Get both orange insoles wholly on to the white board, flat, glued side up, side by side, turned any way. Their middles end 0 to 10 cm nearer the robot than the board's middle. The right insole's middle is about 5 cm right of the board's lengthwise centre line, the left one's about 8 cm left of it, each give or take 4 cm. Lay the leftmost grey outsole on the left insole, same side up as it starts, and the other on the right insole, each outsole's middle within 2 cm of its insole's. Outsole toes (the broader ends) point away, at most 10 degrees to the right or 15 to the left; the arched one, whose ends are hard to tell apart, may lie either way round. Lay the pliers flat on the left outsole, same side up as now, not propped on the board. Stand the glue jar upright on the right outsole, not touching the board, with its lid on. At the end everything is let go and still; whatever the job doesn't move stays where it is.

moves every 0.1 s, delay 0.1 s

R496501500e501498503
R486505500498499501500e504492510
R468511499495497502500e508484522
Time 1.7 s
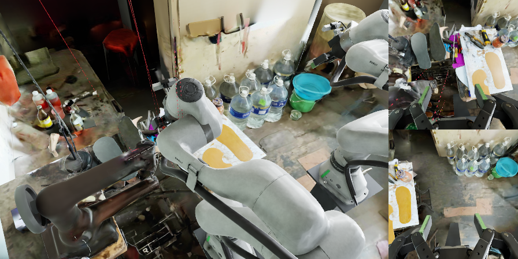C552 R636699494476588542589503545090e693656355 L477699410480588544588497546090e560656285

R446519497492495502500e512472538
R423528493489494503500e512461555
R404536486486493503500e507453570
R390544475484493502500e496447582
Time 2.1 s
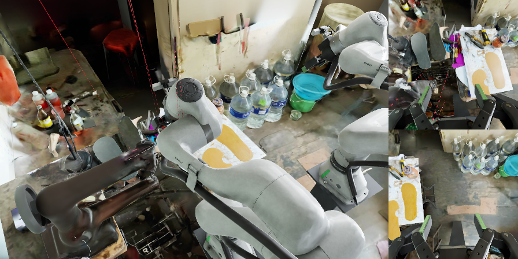C552 R623705491473590535586507550090e696651363 L477699410480588544588497546090e560656285

R382551462482492500500e482445590
R378558446481492498500e465447594
R411543459486495497500e466461570
R414548447486495495500e453466566
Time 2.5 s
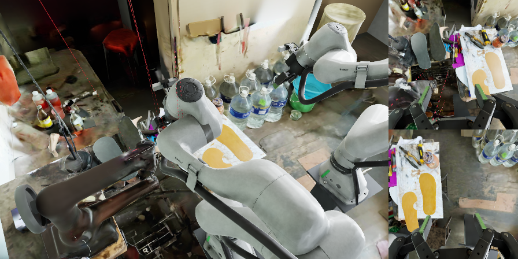C552 R592721478470594517581516556090e695638385 L477699410480588544588497546090e560656285

R415555430486496494500e441472561
R411567404486495492500e427476559
R433553424490496494500e439483543
R441560414491496492500e429488535
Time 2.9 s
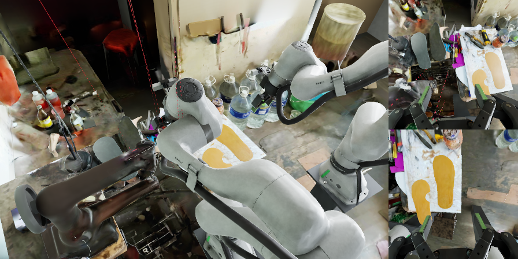C552 R569737456476597502578518559090e682630403 L477699410480588544588497546090e560656285

R452565406491497490500e422494525
R459573388492497489500e415499516
R470555414494498492500e433502509
R479557415496498491500e432506500
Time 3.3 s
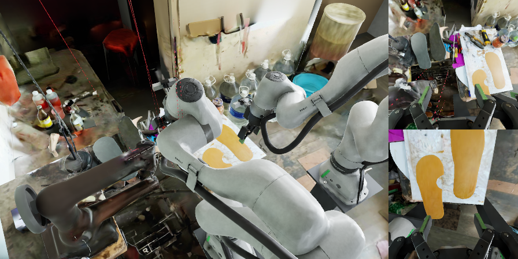C552 R557756427487599494576514563090e663628410 L477699410480588544588497546090e560656285

R489556419497499491500e435510492
R497557415497499491500e438513486
R503555418498499492500e443515482
R505547433498499494500e452514482
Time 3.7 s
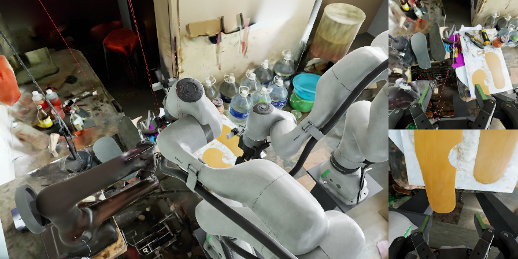C552 R556772403497600491575508566090e646630409 L477699410480588544588497546090e560656285

R503533455499501496500e466512485
R498518478e480507491
R495507493
R494501499499503501500
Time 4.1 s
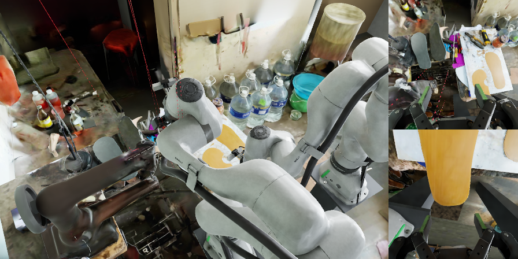C552 R559783388503600491573504568090e636633405 L477699410480588544588497546090e560656285

R494499499499503501500
R496499498
R496499497
R496500497
R497500497
R497500497
R497500497
R497500497
R497500497
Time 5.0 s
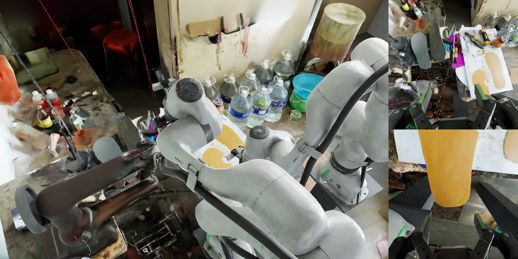C552 R558783389503600491574504567090e635633405 L477699410480588544588497546090e560656285

R497500498
R497500498
R498500498
R499501498
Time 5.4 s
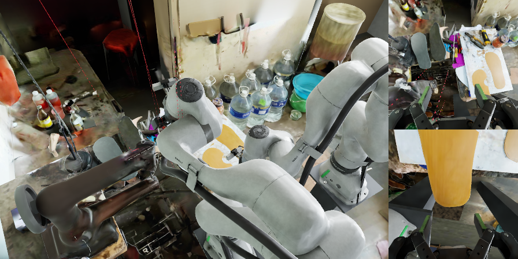C552 R558782388502599490575505566090e635633405 L477699410480588544588497546090e560656285

hold
hold
hold
hold
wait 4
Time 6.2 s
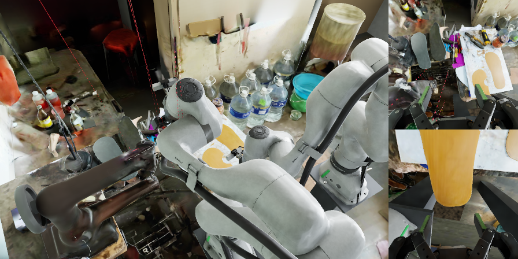C552 R558783388502599490575505566090e635633404 L477699410480588544588497546090e560656285

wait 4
R499507501
R498515502
R498522503500499500500
R498525504
R497521503500497500500
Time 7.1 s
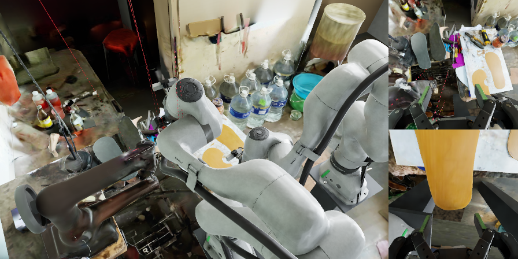C552 R558786389502599490576505564090e632634404 L477699410480588544588497546090e560656285

R497516502500496500500
R496512501500496500500
R497509500499497500500
R497508500499497500500
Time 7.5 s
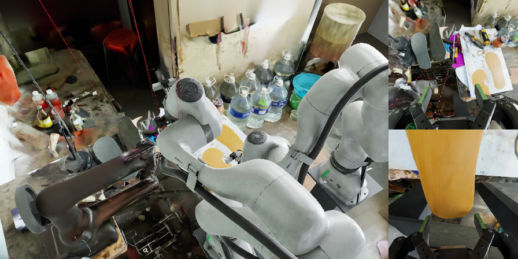C552 R557791389502600491576504565090e627637403 L477699410480588544588497546090e560656285

R497507502499497500500
R496507503499497500500
R494505504499497500500
R493503506499497500500
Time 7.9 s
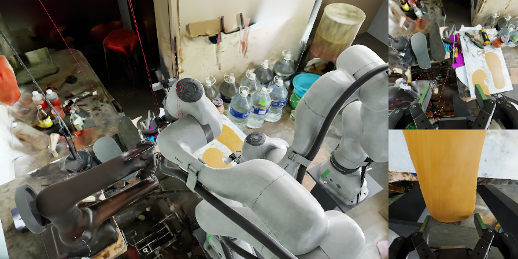C552 R557793389502600491576504565090e625638403 L477699410480588544588497546090e560656285

R494502506499497500500
R496501506
R498500505
R499500504
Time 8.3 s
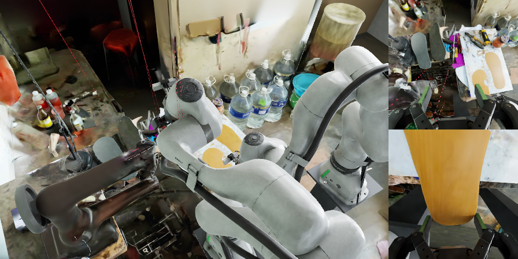C552 R555794390502600491576504565090e623639403 L477699410480588544588497546090e560656285

R499500504
R500500504
R500500504
R500500504
R500500504
R500500504
R500500503
hold
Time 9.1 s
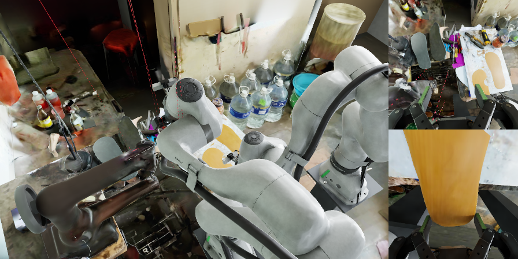C552 R555794391502600491575505566090e623639403 L477699410480588544588497546090e560656285

R500499498
R501499496
R501499496
R501500497
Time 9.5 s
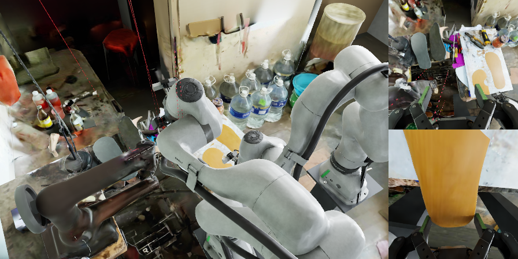C552 R555794392502600490574505567090e623639404 L477699410480588544588497546090e560656285

R501500498
hold
hold
hold
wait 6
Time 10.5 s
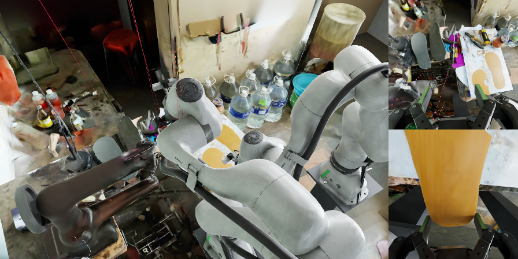C552 R555794391502599490574505567090e623639403 L477699410480588544588497546090e560656285

hold
hold
R500499500500500500495
R500499500500500500495
R500498500500500500492
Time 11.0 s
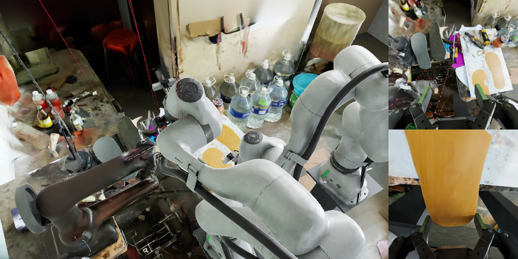C552 R555794391503599490574505567088e623639404 L477699410480588544588497546090e560656285

hold
R500498500500500500490
R500498500500500500491
R500497500500500500491
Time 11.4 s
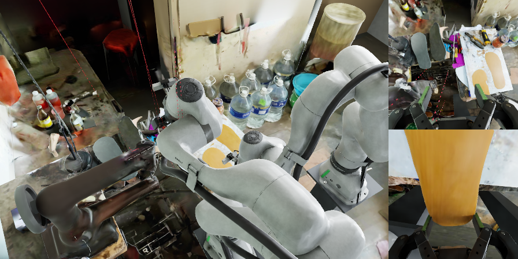C552 R555794391503599490574505567085e623639404 L477699410480588544588497546090e560656285

R500497500
R500487501
R500478501
R497471506
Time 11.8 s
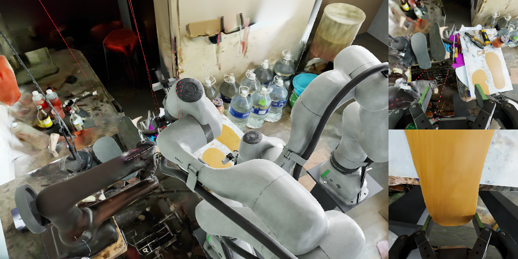C552 R555794391503599490574505567085e624639404 L477699410480588544588497546090e560656285

R494466513
R488471526501501502490
R483479536
R479488543502500501490
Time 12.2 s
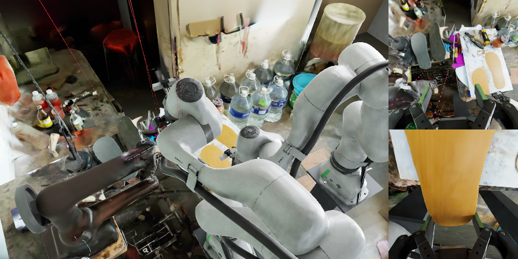C552 R551788393503599488575506566085e626637405 L477699410480588544588497546090e560656285

R477493545
R474497545503500500490
R472501545503499500490
R473504542503499499490
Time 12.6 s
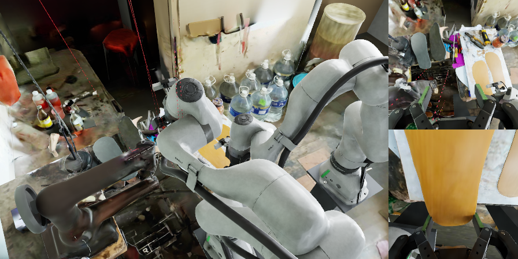C552 R545785404501599487577507564085e625638408 L477699410480588544588497546090e560656285

R475505539503499499490
R479505534504499499490
R483506529504498499490
R487507524504498499490
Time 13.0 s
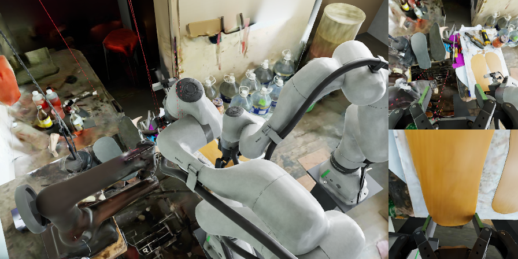C552 R537786414501599487578507562085e620640411 L477699410480588544588497546090e560656285

R490507521504497499490
R492507519503497499490
R495504516503497499490
R497505513503498499490
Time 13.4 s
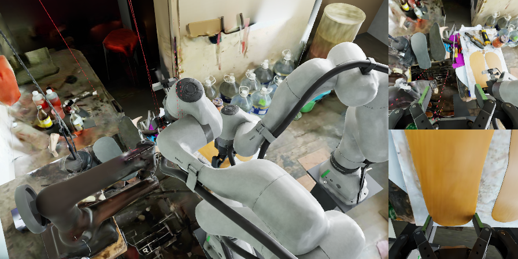C552 R534788417501599487578507563085e617642412 L477699410480588544588497546090e560656285

R499506510503498499490
R500508508503498500490
R500509508503498500490
R499508508503498500490
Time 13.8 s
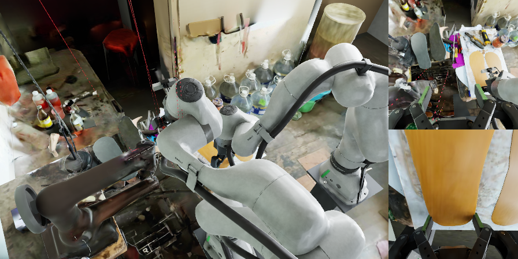C552 R534790418502599487578506563085e616644412 L477699410480588544588497546090e560656285

R497505508503498501490
R496503508503498501490
R496501508503498502490
R497500508503498502490
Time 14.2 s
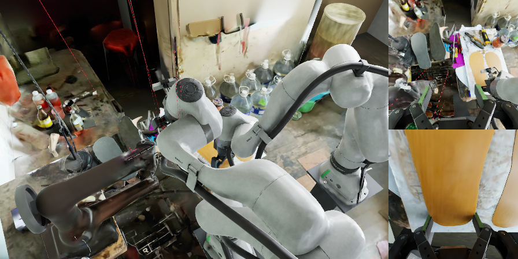C552 R534791418503599487578506563085e614644412 L477699410480588544588497546090e560656285

R497500508503498502490
R497500507503498502490
R497500507503499502490
R497500507503499501490
R497500507503499501490
R498500507503499501490
R498500507503499501490
R498500507503499501490
R498500507503499501490
R498502507503499501490
R498503507503499501490
R499503507503499501514
R499503506503499501506
R499502506503499501506
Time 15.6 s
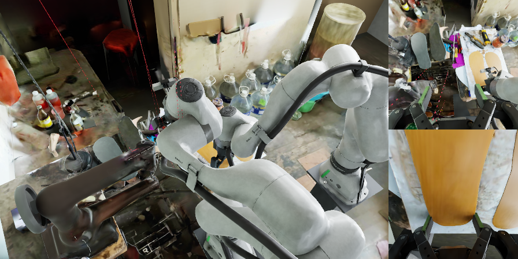C552 R534792419502599488577506563086e614645412 L477699410480588544588497547090e560656285

R500502506503498501500
R507486502503499501500
R514470498
R525465507502500502500
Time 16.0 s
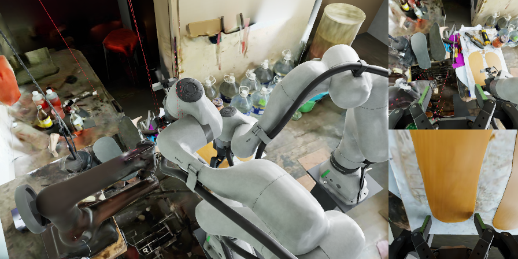C552 R533792419502599488577506564090e615644412 L477699410480588544588497547090e560656285

R537463516501502503500
R548466525501503504500
R543474522501502503500
R543477523500502504500
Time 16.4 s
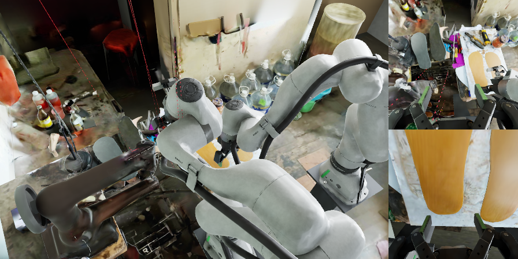C552 R539785423499599489578508562090e622640413 L477699410480588544588497547090e560656285

R542479523500502505500
R543479526499502506500
R536481520499502506500
R537479520499503506500
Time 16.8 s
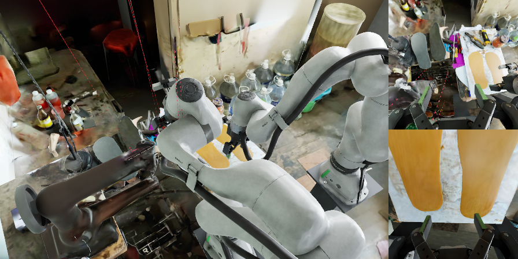C552 R549781432497599489579509561090e631635415 L477699410480588544588497547090e560656285

R538478520498503507500
R541478522498503508500
R535480517498503507500
R537480517499503507500
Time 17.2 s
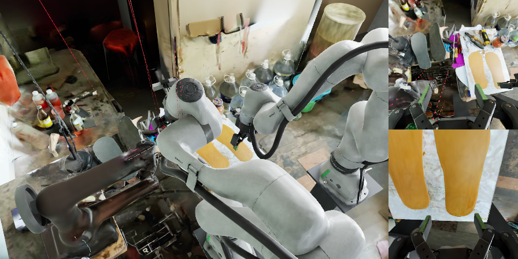C552 R557777440492599488580513559090e639632416 L477699410480588544588497547090e560656285

R537479517499503507500
R540479521498503508500
R534481515498503507500
R535481516498503507500
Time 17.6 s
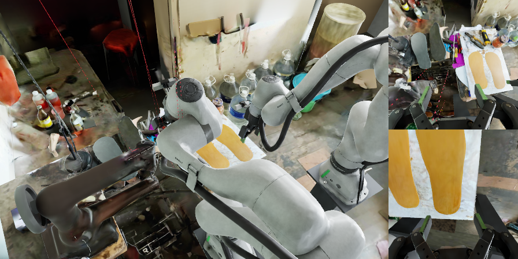C552 R566774448488599488581517556090e648630417 L477699410480588544588497547090e560656285

R535480516498503507500
R538479518498503508500
R532482513498502507500
R534481512497502507500
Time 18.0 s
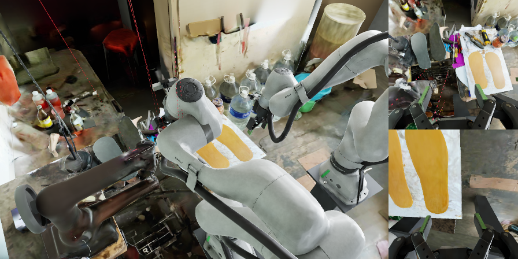C552 R574770456483598488582521554090e657628417 L477699410480588544588497547090e560656285

R535480512497502507500
R539479516497502507500
R533482511497501506500
R534481511498501506500
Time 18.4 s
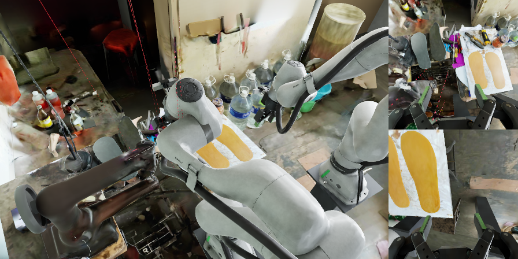C552 R583767464477597487582526550090e666628417 L477699410480588544588497547090e560656285

R534481512498501506500
R538481515498501506500
R531484509498500505500
R532483510498501506500
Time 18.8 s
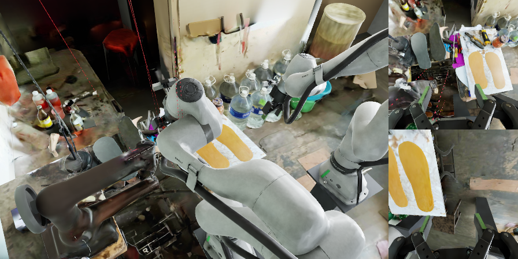C552 R592763472473595487583530547090e674628415 L477699410480588544588497547090e560656285

R532483511499501506500
R534482513499501506500
R529484509499500506500
R525484507498500506500
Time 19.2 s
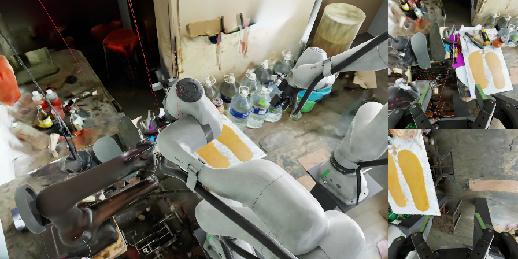C552 R601760479469594487583533545090e680629413 L477699410480588544588497547090e560656285

R521485505498499505500
R518487505499499504500
R516488504499499504500
R513489502499499504500
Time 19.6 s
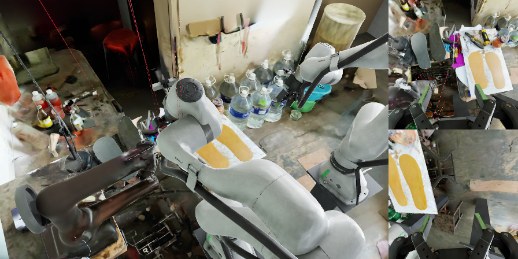C552 R607757483465593487582537543090e684630411 L477699410480588544588497547090e560656285

R511490500499499503500
R509490499499499503500
R508490498499499503500
R508490498499498503500
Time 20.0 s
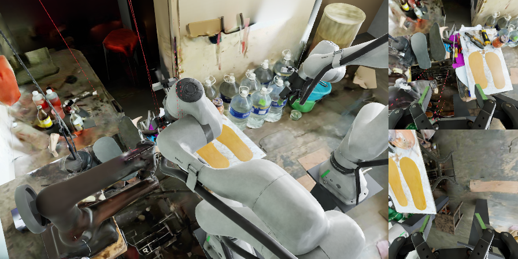C552 R610756486464592487582538542090e685630411 L477699410480588544588497547090e560656285

R509490498499498503500
R507491497500498503500
R505492495
R502493492e511503490
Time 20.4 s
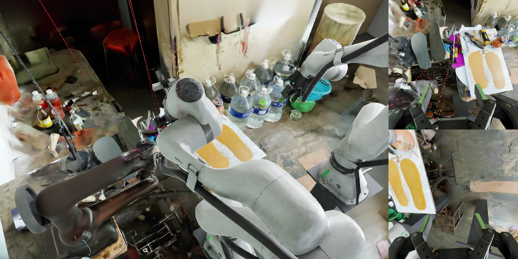C552 R612755488463592486582539541090e685631410 L477699410480588544588497547090e560656285

R501493491e510503490
R501493491
R500493490
R499493490
